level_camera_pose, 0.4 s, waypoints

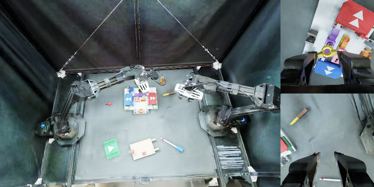R 245 884 379, 0 100 -1, 90 0 -43, 28. L -17 943 483, 1 100 1, 42 0 -91, 37. Camera 1036, -2 90 43, 100 2 0
R561721345500600499590500457028 L496736371501600501542500409037

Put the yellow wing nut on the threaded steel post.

L496738370500600500543500410000
